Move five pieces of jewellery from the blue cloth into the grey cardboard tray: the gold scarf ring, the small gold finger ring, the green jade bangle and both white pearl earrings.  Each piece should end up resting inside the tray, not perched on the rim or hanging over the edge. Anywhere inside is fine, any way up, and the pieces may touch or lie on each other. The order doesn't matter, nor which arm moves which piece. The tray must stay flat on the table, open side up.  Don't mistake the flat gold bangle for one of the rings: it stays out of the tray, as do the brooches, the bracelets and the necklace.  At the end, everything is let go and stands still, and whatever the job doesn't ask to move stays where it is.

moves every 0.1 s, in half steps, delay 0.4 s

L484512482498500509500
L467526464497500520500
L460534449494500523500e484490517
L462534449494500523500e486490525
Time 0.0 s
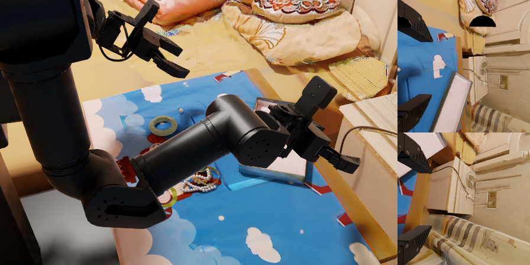C542 R583683438571557542549502413108e459644377 L495690527579560516520499402108e363637493

L464534454497502520500
L468536455497500518500
L467546458495500520500
L471544458495500520500e508506519
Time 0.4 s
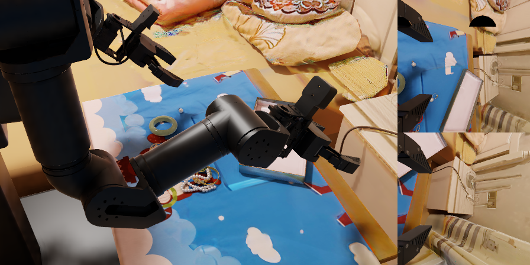C542 R583683438571557542549502413108e459644377 L488696520570570515522499402108e362636493

L485524477497500511500e505502530
L490522486499502511500
L488526487498500513500
L491526482497500511500
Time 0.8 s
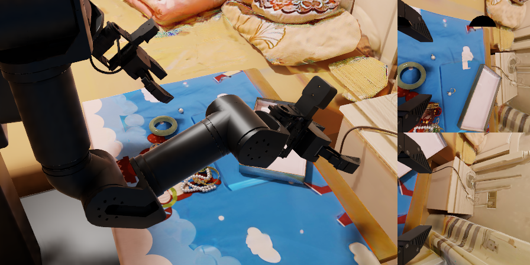C542 R583683438571557542549502413108e459644377 L481704512559580513522499402108e361636494

L494522485496500509500e515510514
L494520487498500509500e514508519
L497512497502500506500
L498512492498500507500
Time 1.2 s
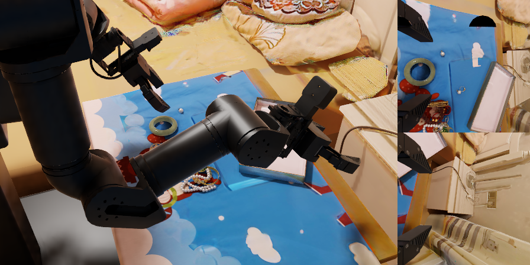C542 R583683438571557542549502413108e459644377 L478709508552585511521500402108e364637497

L496514493497500511500
L499512496499500511500e525514514
L501510498498498509500e524512518
L499510502500500506500
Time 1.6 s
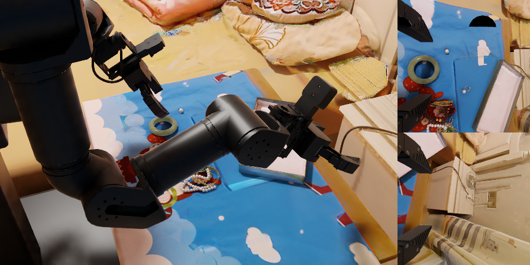C542 R583683438571557542549502413108e459644377 L477712506547588510522500402108e366639498

L501504502
hold
hold
hold
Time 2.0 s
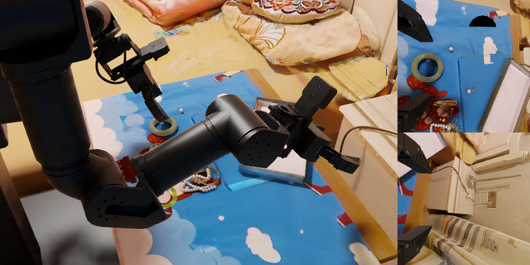C542 R583683438571557542549502413108e459644377 L476715505541591509522500402108e370641500

L501522502
L500538500
L498542494
L500524494
L501518496e502498522
L501518498e503498526
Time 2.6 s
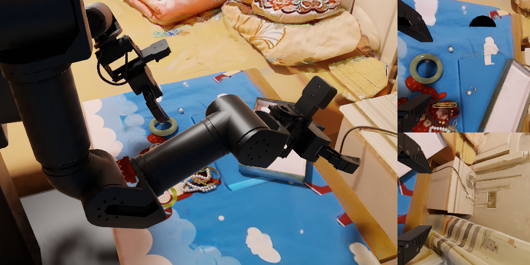C542 R583683438571557542549502413108e459644377 L476718506540591509522500403108e371641501

L498522501
L501518496
L501516496
L501512496
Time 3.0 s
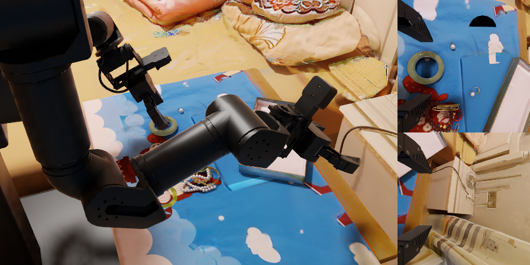C542 R583683438571557542549502413108e459644377 L476723505540591509522500402108e371641503

L501512496
L501514498e505500517
L501510498500500500464e503498518
L500504500501500502464
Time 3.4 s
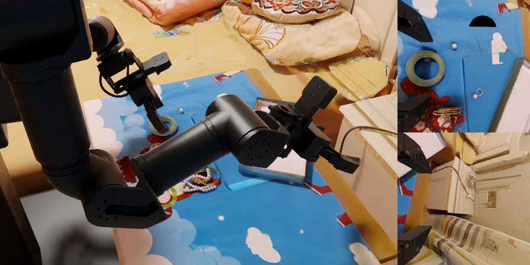C542 R583683438571557542549502413108e459644377 L476726505540591509522500402108e372641505

L501500496500500500469
L501500498500500500483
L501500498500500500490
L501500496500500500490
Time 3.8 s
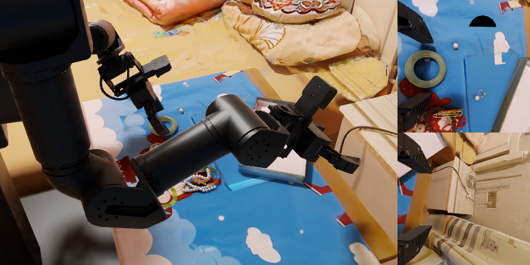C542 R583683438571557542549502413108e459644377 L476729505540591509522500403097e372641507

L501500496499500498490
L501500496
L499500496
hold
hold
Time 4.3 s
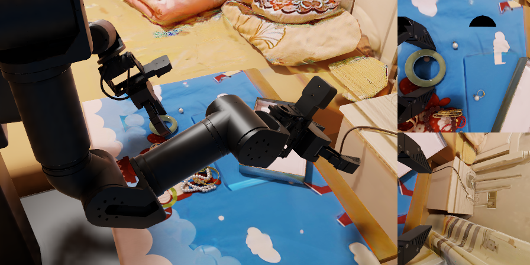C542 R583683438571557542549502413108e459644377 L476728505540591510522501403084e372641507

L499478498
L501454498
L524440503
L545440504
L569454507
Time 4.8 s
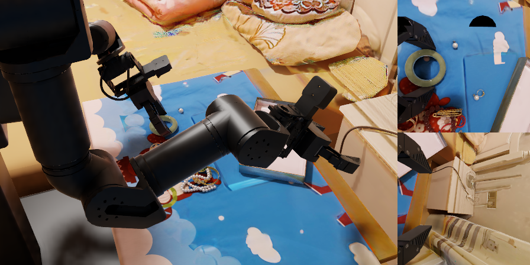C542 R583683438571557542549502413108e459644377 L476727504540591509522500402084e373641507

L580470510e577526513
L580480510e579522521
L578488511
L578494504
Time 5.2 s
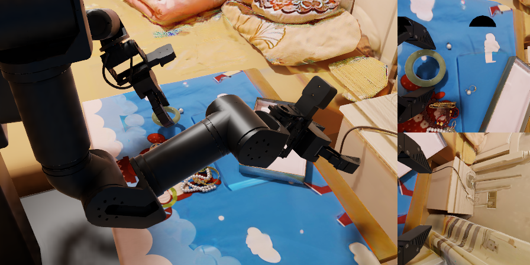C542 R583683438571557542549502413108e459644377 L480718505539592509522500402084e376643506

L580496502
L578496504e579502527
L578496504e579496535
L578500511
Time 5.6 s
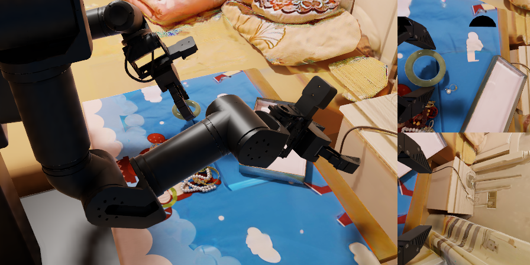C542 R583683438571557542549502413108e459644377 L497715507540591509522500403084e392647509

L579498506
L580496502
L580496502e578482523
L578498504e579476527
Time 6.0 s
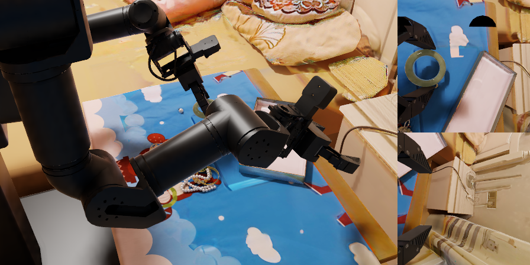C542 R583683438571557542549502413108e459644377 L510715508540591509522500403084e405647512

L576498511
L576498505
L579500500
L578502502
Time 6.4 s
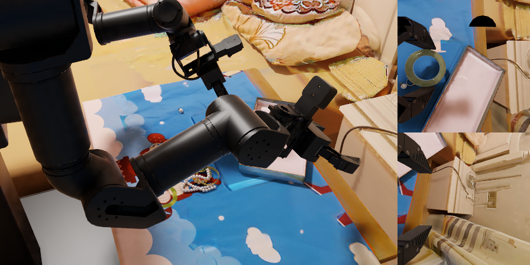C542 R583683438571557542549502413108e459644377 L525715509540591509522499403084e420645514

L578504504e583456507
L573512502e580452504
L560520507
L545522504
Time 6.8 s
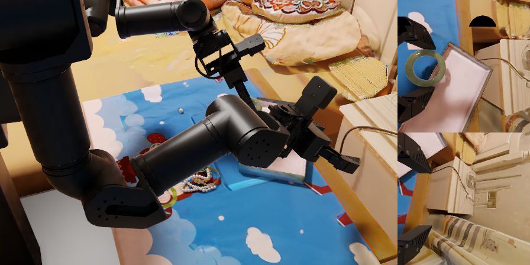C542 R583683438571557542549502413108e459644377 L540716511540591509522500403084e435640516

L533516499
L518518499
L510522497
L505522496e520482498
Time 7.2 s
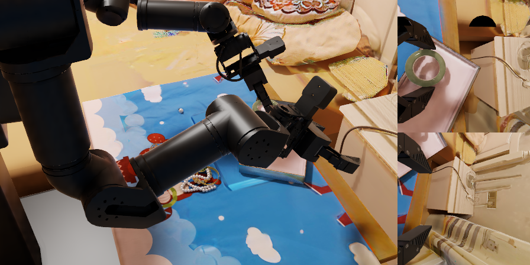C542 R583683438571557542549502413108e459644377 L553719512540591509522500403084e448632516

L505516496e518482499
L504514507
L503512503
L505510494
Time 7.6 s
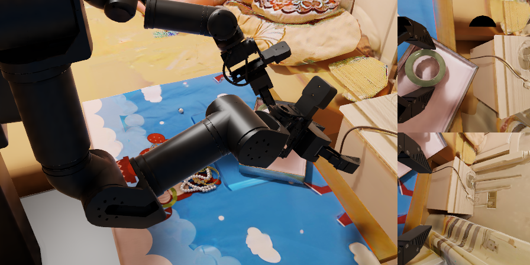C542 R583683438571557542549502413108e459644377 L557723512540591509523499403084e454629513

L505510494
L503510495
L501506496500502500516
L503500495500502500516
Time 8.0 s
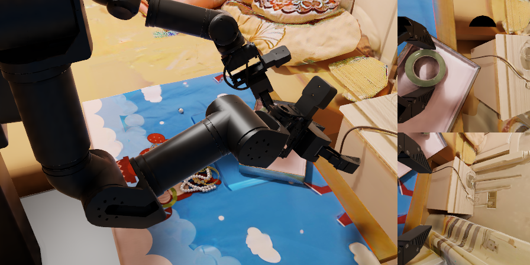C542 R583683438571557542549502413108e459644377 L557726512540591509523500403084e456627513

L503498497500500500513
L503498495500500500506
L503498495
L503498497
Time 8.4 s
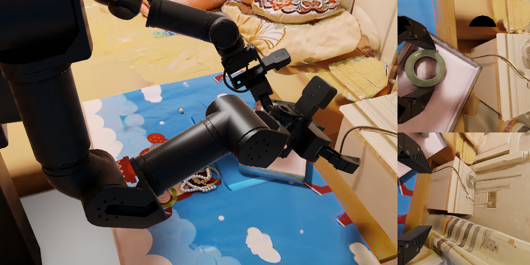C542 R583683438571557542549502413108e459644377 L557728512540591509522500403089e457626512

L503498497
L503498495
L503498495
L503498495
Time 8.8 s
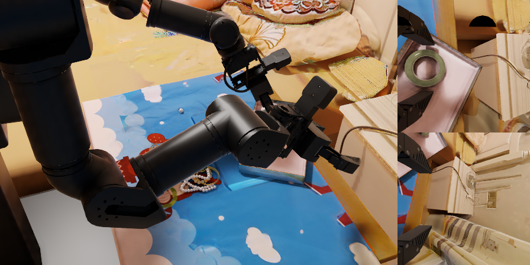C542 R583683438571557542549502413108e459644377 L557728512540591509522500403098e458626511

L503498495
L503498495
L503500495
hold
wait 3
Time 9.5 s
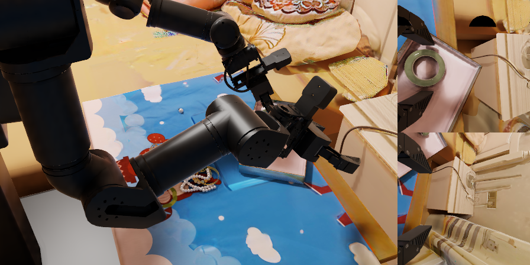C542 R583683438571557542549502413108e459644377 L557728512540591509522500403098e458626511

L498474499
L495448497
L470438490499500502460
L443442477497500505460
L431464472497502505466
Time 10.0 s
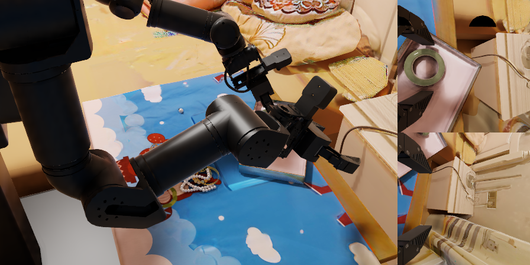C542 R583683438571557542549502413108e459644377 L557727511540591509522500402098e457626512

L434482473499500502483
L430492475499500502495
L451496481e459516518
L452500485499500502500e462512519
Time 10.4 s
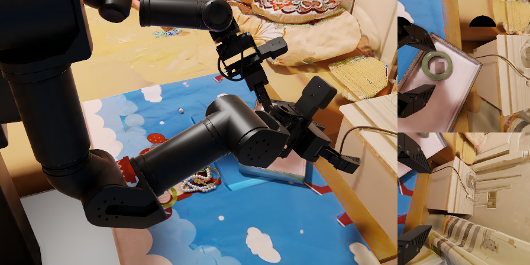C542 R583683438571557542549502413108e459644377 L550716508537593509522500402069e448632517

L441500484501500504500
L427504471500500506500
L449502483
L451502483
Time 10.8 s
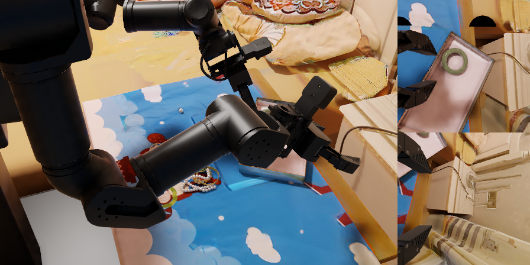C542 R583683438571557542549502413108e459644377 L538714503536593507522499402059e437638519

L441500482499500502500
L426504474497500505500e445514504
L450502485
L452502485501500504500
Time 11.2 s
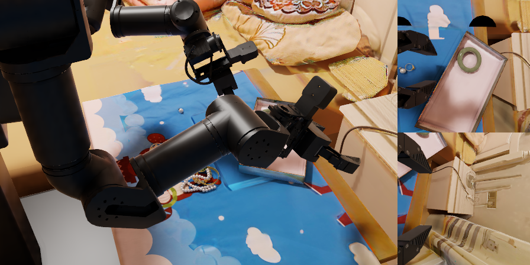C542 R583683438571557542549502413108e459644377 L527714498533594508522500402059e429642519

L441500477499500504500
L428502473499500504500
L450502485
L451502483499500504500
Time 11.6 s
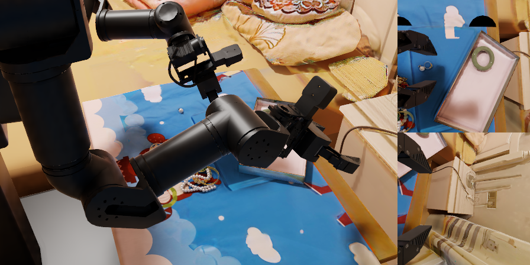C542 R583683438571557542549502413108e459644377 L516714494531595507522500402059e420644519

L441500482
L426502476499500504500
L449502483
L451502483499500504500
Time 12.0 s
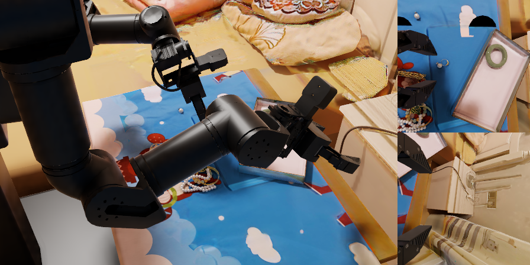C542 R583683438571557542549502413108e459644377 L505714489528596506522500402059e410646517

L440500480
L428502473499500504500
L449502482
L456502484499500504500
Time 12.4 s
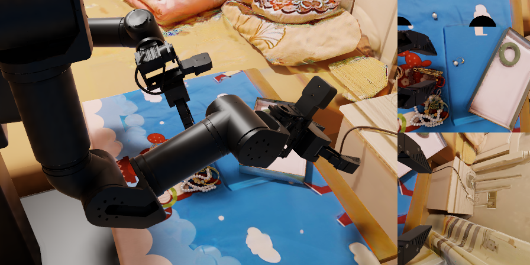C542 R583683438571557542549502413108e459644377 L494714485526596506522500402059e402646516

L456502486
L456504484499500504500
L463504488
L470502490
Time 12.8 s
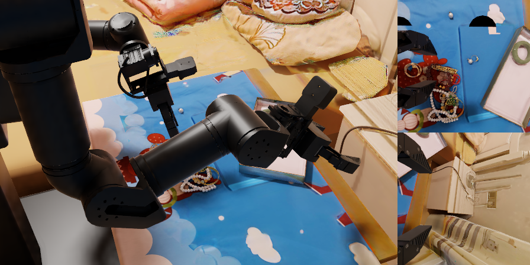C542 R583683438571557542549502413108e459644377 L484714481524597505522500402059e394646515

L475502493
L481504493499502502500
L484506496
L482506497501500504500e490500488
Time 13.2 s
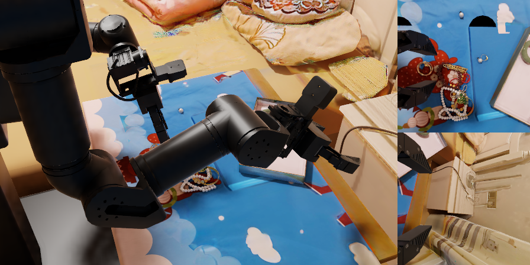C542 R583683438571557542549502413108e459644377 L477714478522597505523500403059e389645514

L482506495e487500485
L486504494
L489504499499500502500
L494502500
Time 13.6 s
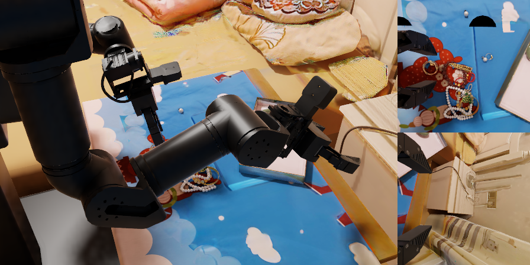C542 R583683438571557542549502413108e459644377 L473715476521598504522500402059e387645513

L497502505
L499500504
hold
hold
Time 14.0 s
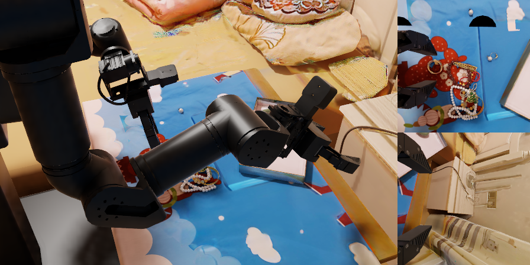C542 R583683438571557542549502413108e459644377 L471716475520598504522499402059e385645512

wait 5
L500518500
L498530501
L495532497
L497520497
L499516496
L499516498
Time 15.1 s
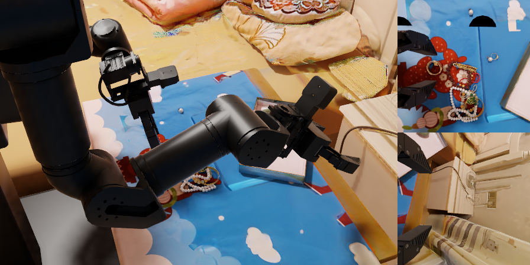C542 R583683438571557542549502413108e459644377 L471718476520598504522500403059e385645512

L499518496
L499516496
L499512496
L499512498
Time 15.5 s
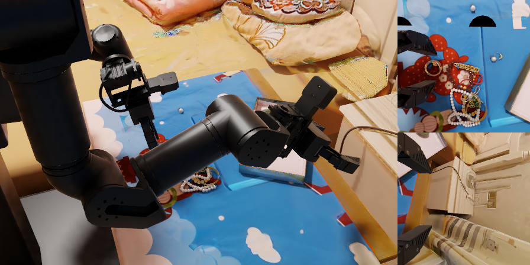C542 R583683438571557542549502413108e459644377 L471722476520598504522500403059e385645512

L499512498
L499508498500500500460
L499504496500500500460
L501502498500500500460
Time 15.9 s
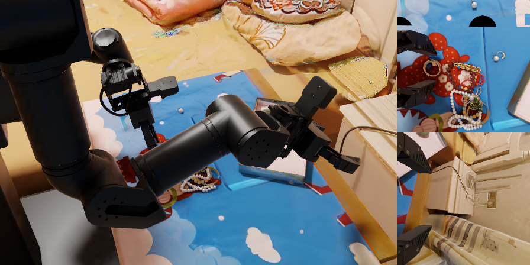C542 R583683438571557542549502413108e459644377 L471725476519598504522500403059e386645512

L501500498500502500463
L499500496500502500463
L499500496500500500463
L499500496
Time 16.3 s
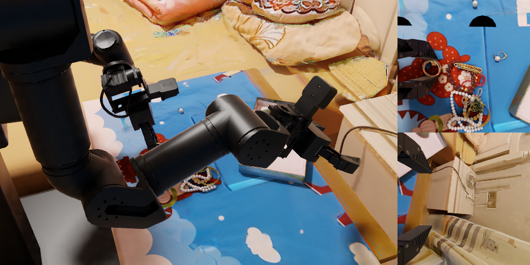C542 R583683438571557542549502413108e459644377 L471726476519598505522500403039e386645512

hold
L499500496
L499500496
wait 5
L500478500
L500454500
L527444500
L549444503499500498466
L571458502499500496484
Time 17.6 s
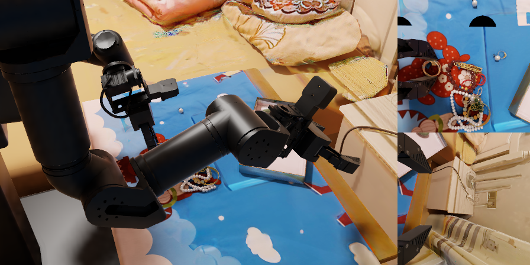C542 R583683438571557542549502413108e459644377 L470726475519598505522501402039e386645512

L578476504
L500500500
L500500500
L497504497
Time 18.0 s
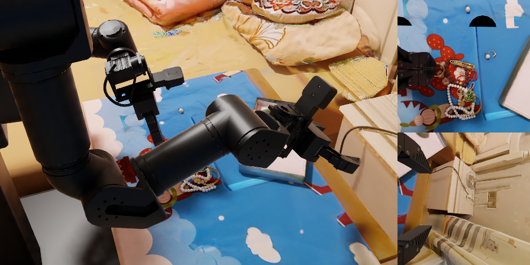C542 R583683438571557542549502413108e459644377 L475716474519598504522500402000e389646510

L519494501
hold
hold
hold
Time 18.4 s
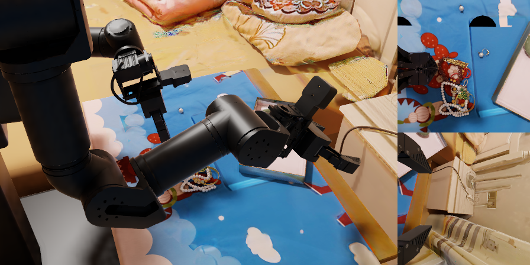C542 R583683438571557542549502413108e459644377 L480715474520598504522500402000e393647509

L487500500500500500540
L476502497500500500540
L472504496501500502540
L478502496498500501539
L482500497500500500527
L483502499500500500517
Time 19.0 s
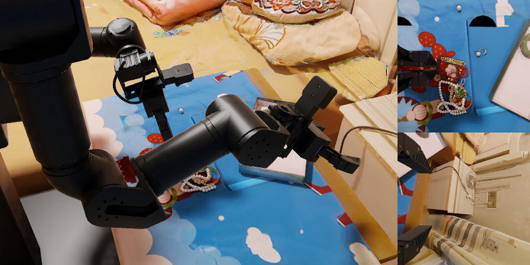C542 R583683438571557542549502413108e459644377 L480714474520598504522500402016e393647509

L484502496500500500507e489496512
L485502498
L484500496
L488500495
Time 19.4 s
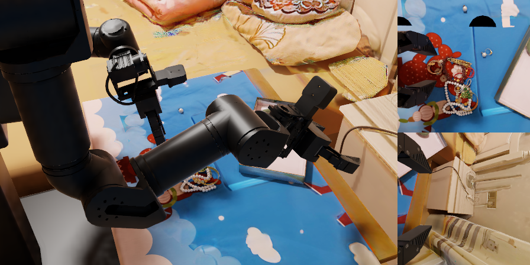C542 R583683438571557542549502413108e459644377 L476715473520598504522499402060e390647509

L495502497
hold
hold
hold
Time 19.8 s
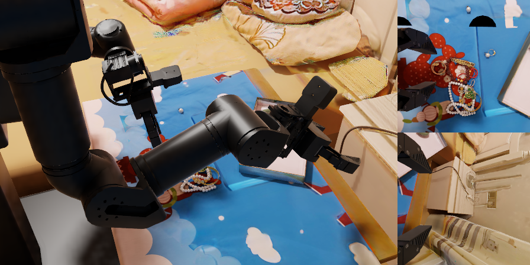C542 R583683438571557542549502413108e459644377 L473715473520598504522500402064e388646510

L512514505500490500494
L524526510500482500494
L520522505500486500495
L509522504500492500500
L502524499
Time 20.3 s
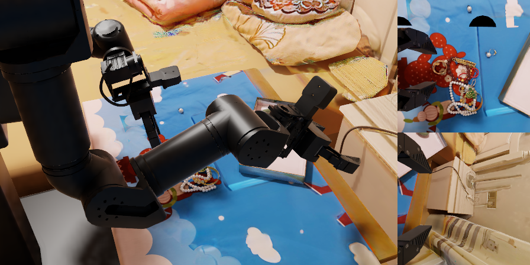C542 R583683438571557542549502413108e459644377 L473716473520598505524500403063e387646510

L499524498501498502500
L499518496501498502500
L501514498
L501514498498498499500
